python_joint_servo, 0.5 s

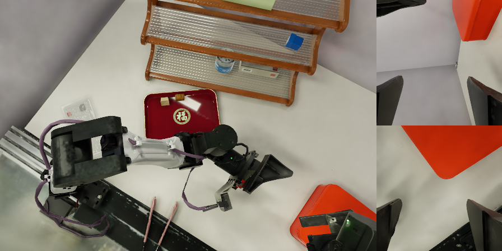R joints 11 61 56 -64 22 51, 211 -305 163, 40 -30 -87, -71 -70 -9, 86. L joints -53 120 63 46 44 99, 301 -169 151, -4 -99 -12, 2 12 -99, 86. Camera 150 -2 761, 23 14 -96, 51 -86 0
right.servo_j([0.192, 1.058, 0.983, -1.115, 0.375, 0.897])
right.gripper.move(0.086)
left.servo_j([-0.922, 2.102, 1.098, 0.801, 0.762, 1.728])
left.gripper.move(0.086)

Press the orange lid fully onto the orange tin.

right.servo_j([0.027, 0.992, 1.193, -1.161, 0.360, 0.482])
